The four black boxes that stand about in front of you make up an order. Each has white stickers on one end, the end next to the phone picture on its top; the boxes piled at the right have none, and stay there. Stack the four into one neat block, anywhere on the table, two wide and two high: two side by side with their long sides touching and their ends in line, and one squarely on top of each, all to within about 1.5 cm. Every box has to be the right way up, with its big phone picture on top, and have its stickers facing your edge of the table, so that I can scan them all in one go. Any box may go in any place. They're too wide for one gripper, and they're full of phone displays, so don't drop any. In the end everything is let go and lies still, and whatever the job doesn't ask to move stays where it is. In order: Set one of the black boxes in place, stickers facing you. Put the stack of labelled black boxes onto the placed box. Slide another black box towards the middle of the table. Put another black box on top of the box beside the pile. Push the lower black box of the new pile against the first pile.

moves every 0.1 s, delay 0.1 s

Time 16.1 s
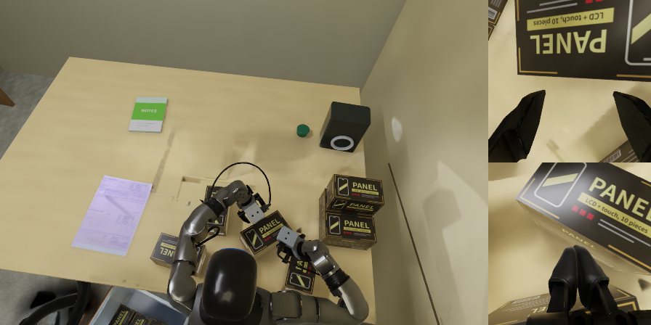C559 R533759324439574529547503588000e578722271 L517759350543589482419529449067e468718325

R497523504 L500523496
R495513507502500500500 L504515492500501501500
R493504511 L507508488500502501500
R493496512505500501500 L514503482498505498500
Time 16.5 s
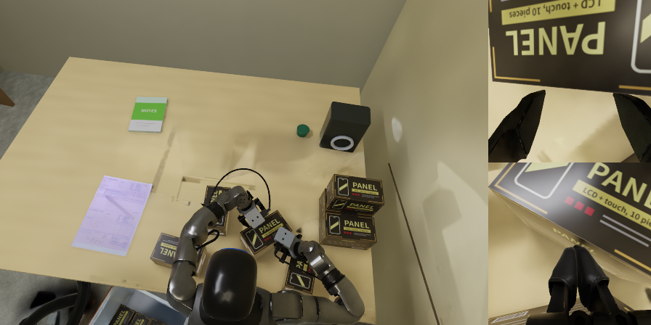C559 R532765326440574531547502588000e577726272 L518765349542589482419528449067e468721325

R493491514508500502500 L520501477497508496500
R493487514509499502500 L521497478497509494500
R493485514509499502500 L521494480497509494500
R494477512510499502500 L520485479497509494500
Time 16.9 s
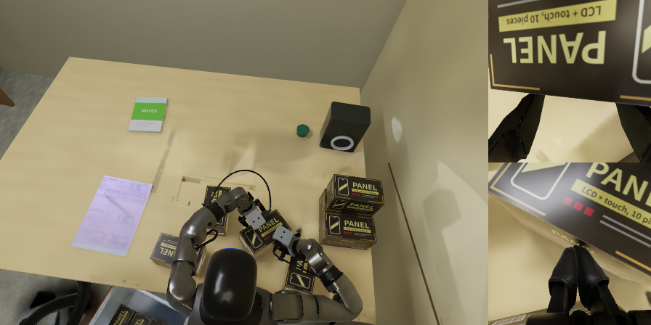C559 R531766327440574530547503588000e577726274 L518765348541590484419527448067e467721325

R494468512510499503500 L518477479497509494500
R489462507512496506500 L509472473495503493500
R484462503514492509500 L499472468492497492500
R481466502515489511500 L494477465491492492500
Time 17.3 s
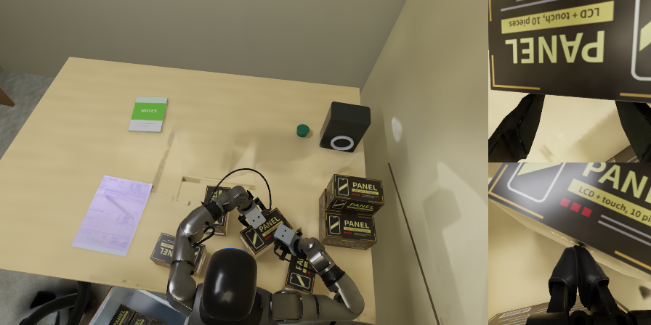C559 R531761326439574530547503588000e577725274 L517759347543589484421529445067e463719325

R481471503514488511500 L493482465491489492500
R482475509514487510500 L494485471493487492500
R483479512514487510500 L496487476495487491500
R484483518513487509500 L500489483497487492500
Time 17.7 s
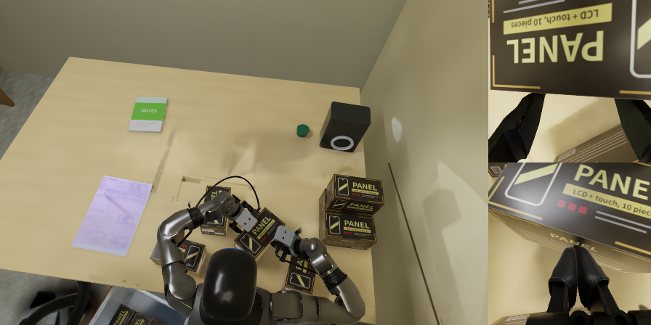C559 R528756325430566527537501593000e577725273 L509756342550586489437527427067e449718323

R484486520511487508500 L502490487498488493500
R485488527511487507500 L506491495499488494500
R484490529510487506500 L508492499499488494500
R485494535511487506500 L513494506500488495500
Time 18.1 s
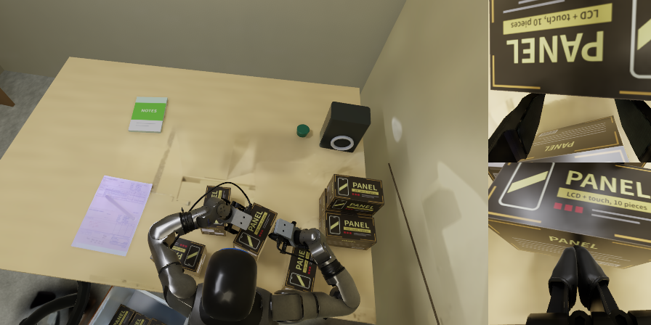C559 R526755333424561523527497596000e575728279 L504755343552585502459527413067e443718321

R484496538511487505500 L516496511501489496500
R485495526510490505500 L519495505501496496500
R485495526510491504500 L522496507502499496500
R483496528511490505500 L525498510502499497500
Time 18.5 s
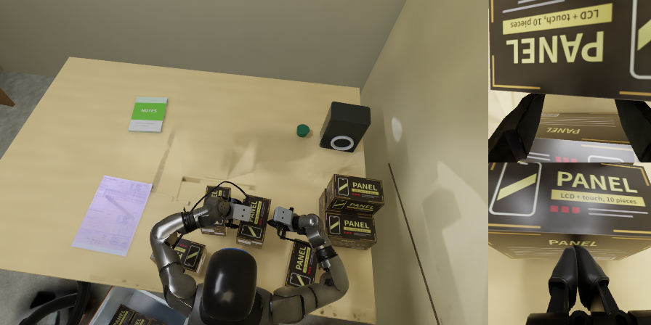C559 R526757345423560521520492598000e571732290 L502757350548587514479527406067e445719322

R483495529511491505500 L524497511503499497500
R482496524511490505500 L525499508503501497500
R480497521510490505500 L526501508503502497500
R480501516509492506500 L525506504503505496500
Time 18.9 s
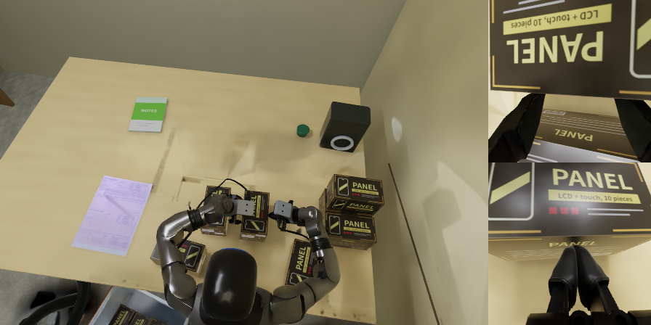C559 R527761354423560522518487597000e567734296 L503760356543588520490526404067e449720323

R479502508508492506500 L525508498503508495500
R479499501507492505500 L522505493502509494500
R481499499505493504500 L521503492502509494500
R488500498503496501500 L515501493501507496500
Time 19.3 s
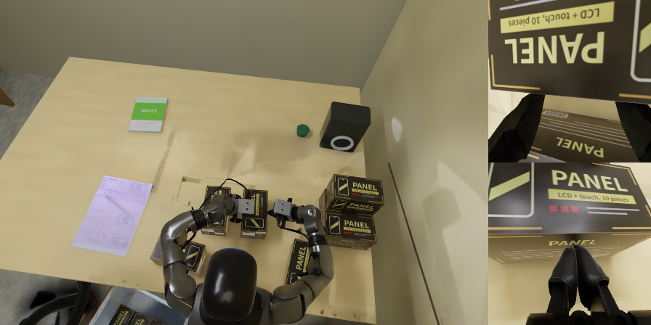C559 R527765357422558524517483597000e563735299 L503765359540589522493527404067e451722324

R493502498501498500500 L507502495501505498500
R500502498500498499500 L498502497500503499500
R505501497499498499500 L491502498500502500500
R508489498 L490492498
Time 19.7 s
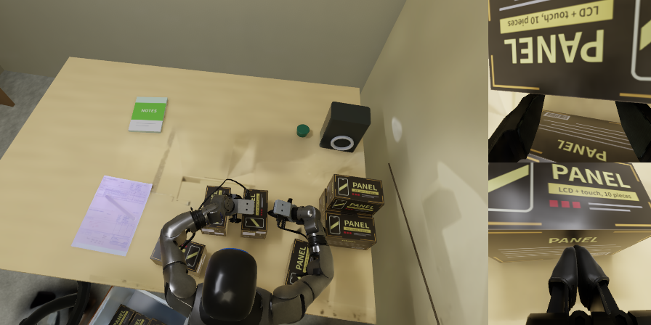C559 R528766357423559524517483597000e564735299 L503765359542588522491528404067e450722323

R508477500 L488483500
R508464501 L487471501
R506456500503499502500 L487463501500500498500
R514466491506500504500 L501471491498502495500
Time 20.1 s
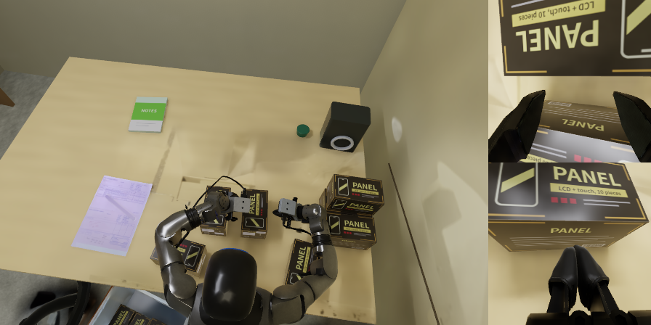C559 R533761356424561523517483597000e566732297 L499759359542588521490528404067e447719323

R520478480508500505500 L516482482496504493500
R522486476511500506500 L525489476495506492500
R521483477513500506500 L525491476495506492500e506510501
R521483476514500506500e516489465 L525491476496505491500e507512501
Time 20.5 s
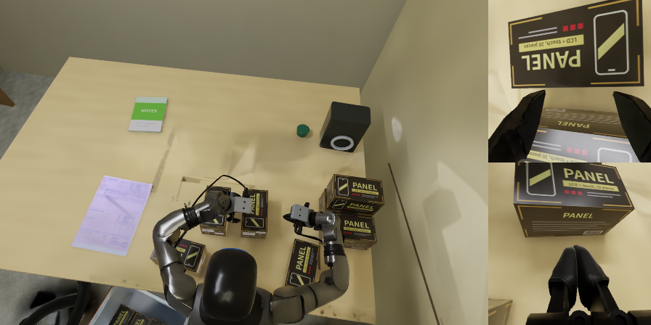C559 R542757349423557529520480596000e572730288 L503753353549586514487523404067e447717323

R522483475514501506500e514487465 L526491475496505491500
R521484474514502506500 L525491476496504492500
R519484474514503506500 L526495474495504492500
R521483475514503504500 L525497473495504492500
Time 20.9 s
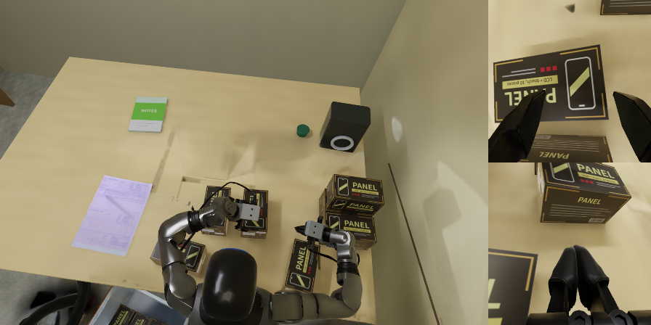C559 R551757338422551537526471592000e576727275 L513750343558581505482519404067e450720324

R520484475513504502500 L524499473495504492500
R520486474513505501500 L524500472495504492500
R521488472512506500500 L524501472495504492500
R519487472512506500500 L523503472495504492500
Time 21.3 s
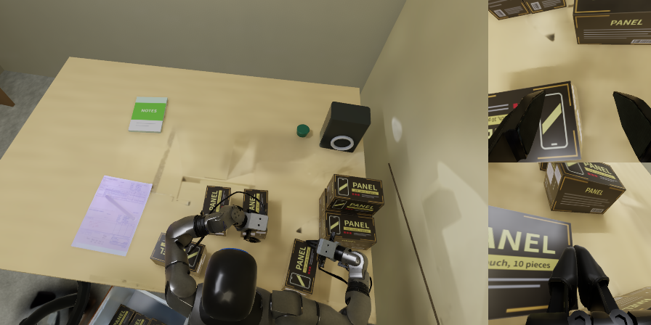C559 R560756326425547547533464587000e577724263 L521750333565576495477514404067e455725323

R518489471511507499500 L523504472495503492500
R517491473509507499500 L521505474496503493500
R511492482508504499500 L514503482497502495500
R509494485506503499500 L511504486498501496500
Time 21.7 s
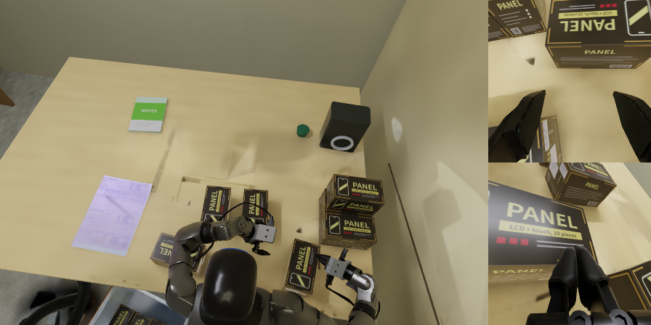C559 R566755315431544557539456581000e574723252 L529752322570570487473509404067e460731322

R509497484504504499500 L510504487498501496500
R508498483503504499500 L510504486498501496500
R507498486503503499500 L508504489498501497500
R506498489503503499500 L507504491
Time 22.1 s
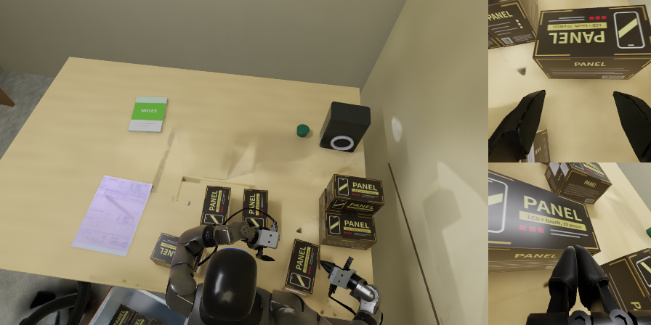C559 R569755310434542562542452577000e572723248 L532753318573567484472508404067e462734320

R505499490502503499500 L506503492
R504499492 L504503494499500498500
R503499493 L502504495
R503499493500501500500 L503503494
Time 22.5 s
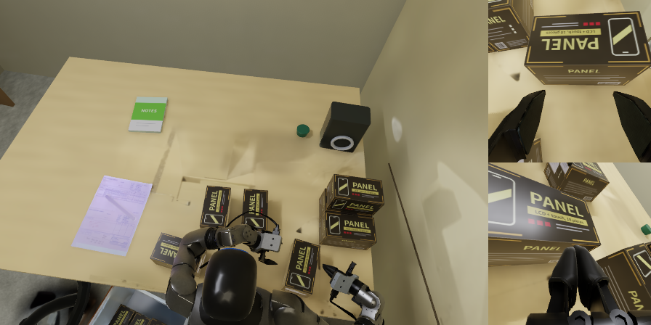C559 R570755307436542564543450575000e571723246 L534754315574565483472507404067e464736320

R503499493501502500500 L504502494500501498500
R503499493 L504502494
R502499494 L502502496
R501499496 L501501497
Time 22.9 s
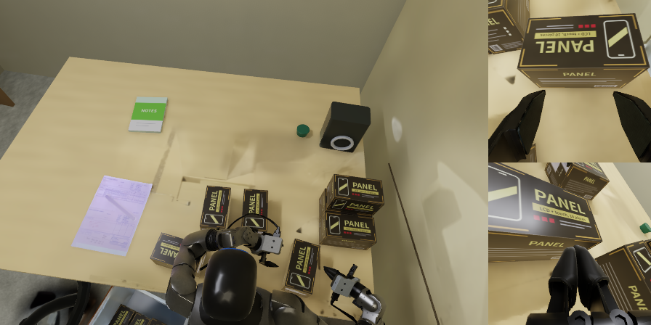C559 R571755305437542565543449575000e571723245 L535754314574564481470506405067e464737319

R501498497
R501498498
R501498498
R501499498
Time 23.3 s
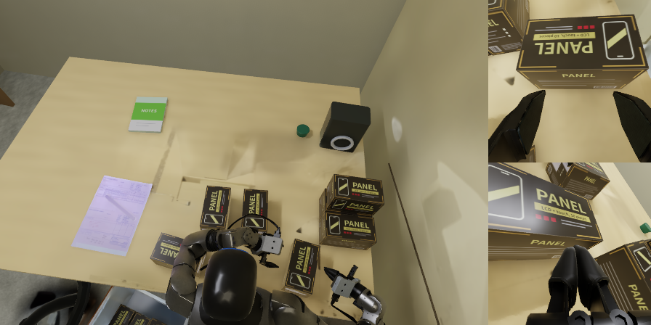C559 R571755304437542565543449575000e571723245 L536754313574564481470506405067e464737319

hold
hold
hold
hold
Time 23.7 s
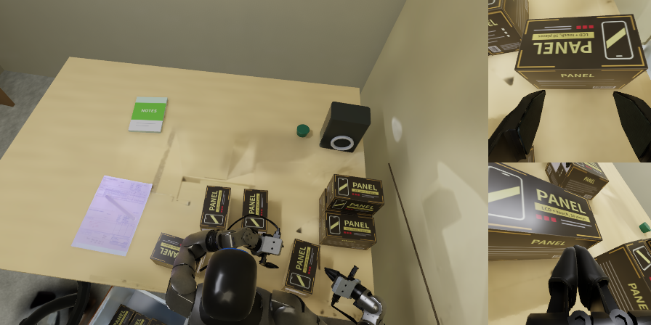C559 R571754304437542566544449574000e570724245 L535755313575564481470506405067e464738318

hold
R499509499501501501500 L505509499498500499500
R498518499503501501500 L510519497497501498500
R494527499 L513525496498501498500
R491530499499498500500 L512526497499501498500
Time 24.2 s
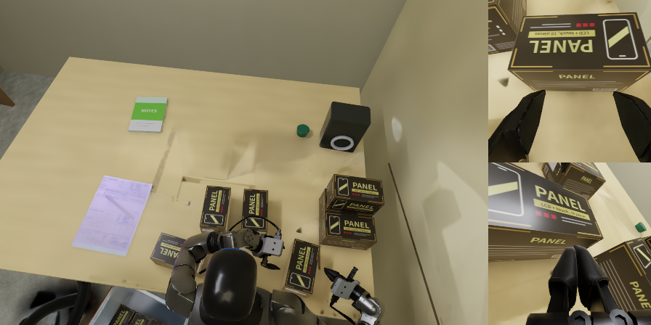C559 R571757305438538569546447571000e570727245 L537758312576562480471504405067e465740317

R490527499498497501500 L510523497
R491523500498497501500 L508521499500500498500
R488516500498497500500 L511511496
R485509501498497499500 L514503494501501498500
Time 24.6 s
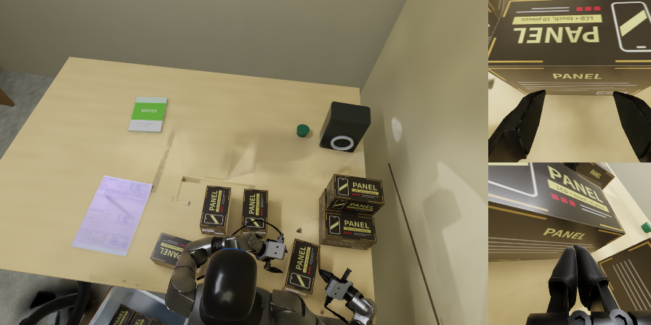C559 R569765305436537568546447572000e568733247 L541766311577561479471504404067e466743314

R484504501499496500500 L515494489500504496500
R486501502500495500500 L513490488500505494500
R488498502502494500500 L512486489500505493500
R489495503503495500500 L512483489500505493500
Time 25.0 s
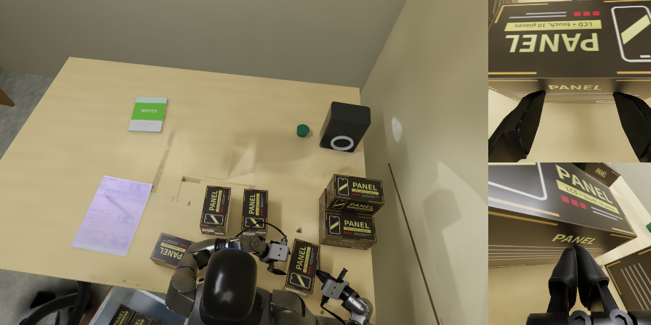C559 R566766305436538567546448572000e567733246 L543766310577560478470504405067e468744314

R490485502503495500500 L510475490500504494500
R489475502503494500500 L509467491501504494500
R486460509506493501500 L504453497500503492500
R482451517510493503500 L500445504500503491500
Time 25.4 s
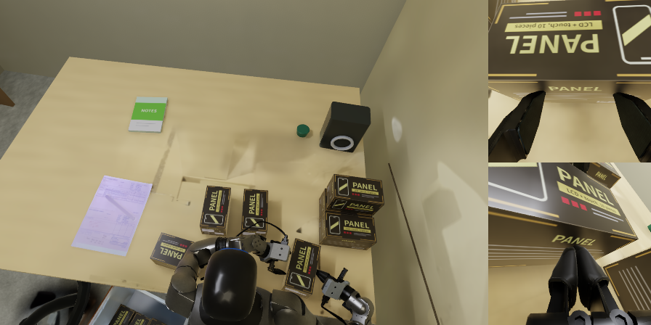C559 R566763305436539566545449574000e568730245 L543763310576561478470504405067e468742315

R475446525513492505500 L493441513500502490500
R471444530515491507500 L488441518499501489500
R465448536516489508500 L482446525499500488500
R463453538516489508500 L480450528499500487500
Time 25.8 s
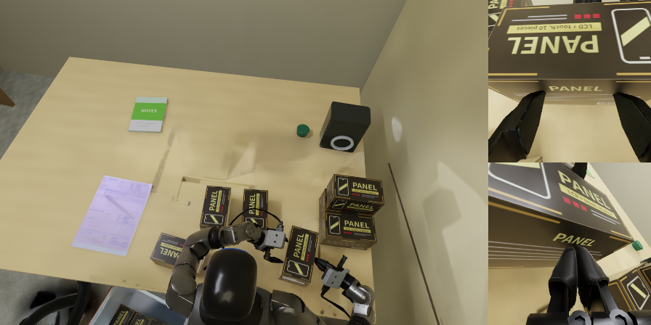C559 R561747313431530566544444571000e571724246 L538748317579558480472505404067e465736319

R463465537514489507500 L480460528500501488500
R465475534511490507500 L483467525500502488500
R468483528509490505500 L486473522500502488500e487496500
R468490527508490504500 L486477522501502488500e488499498
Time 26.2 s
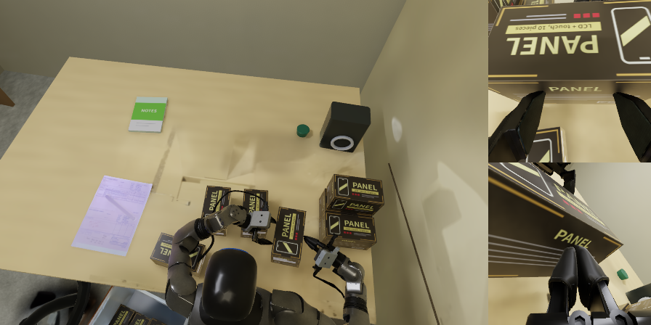C559 R552736327424514563543438565000e574726255 L529740330584552483478503402067e457732321

R467496527507490503500 L485481523502502488500
R467500526505490502500 L485482522503502489500
R467502525503491502500 L485483522503502490500
R466504526502491501500 L485483522504501490500
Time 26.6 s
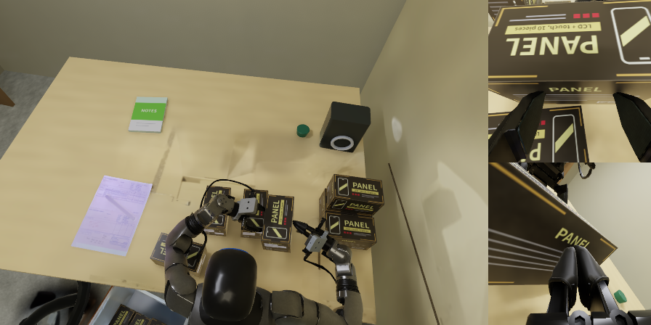C559 R543734339419504559543435563000e575731266 L521739340587546486483502401067e452732320

R466503524502492500500 L485483521504501490500
R464504524501492499500 L485484521504501490500
R463504523500492498500 L485484521504502491500
R465503520500492498500 L488484519505502491500
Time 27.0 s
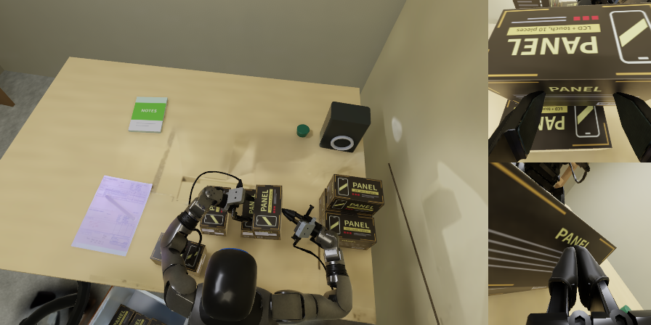C559 R535734350417501556542436564000e572736278 L513739350590543490489501401067e448731320

R466504517499493497500 L491486516505502492500
R466504515499494497500 L492485515506502492500
R472509508500494497500 L499490509507503493500
R479513501502494498500 L507493502507504493500
